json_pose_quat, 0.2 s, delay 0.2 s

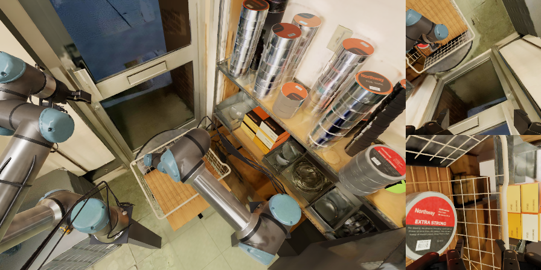R 455 26 -355, 32 -75 -57, 23 -53 82, 46. L 378 418 305, 46 1 -89, 1 100 2, 88. Camera -162 -43 889, 54 -2 -84, -3 -100 0
{"right": {"position": [0.455, 0.026, -0.355], "rotation": [0.452, 0.869, 0.177, 0.090], "gripper": 0.046}, "left": {"position": [0.378, 0.418, 0.305], "rotation": [0.234, 0.004, 0.972, 0.007], "gripper": 0.088}}

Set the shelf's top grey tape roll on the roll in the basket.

{"right": {"position": [0.446, -0.058, -0.267], "rotation": [0.430, 0.884, 0.164, 0.081], "gripper": 0.000}}
